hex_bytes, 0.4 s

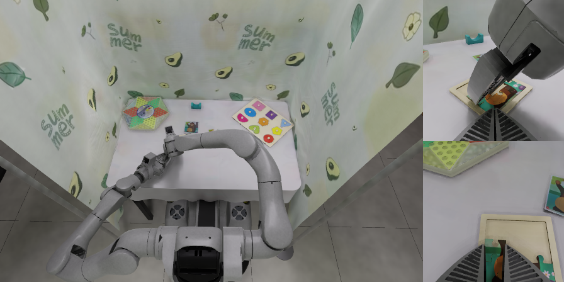R -223 1154 727, -17 83 53, 95 -1 31, 22. L -235 1158 676, 47 42 78, 85 0 -52, 0. Camera 1177, -1 84 55, 100 1 0

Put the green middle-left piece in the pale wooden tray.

7ED83B7F477E7FE8C7D9E800800800800800800FFF
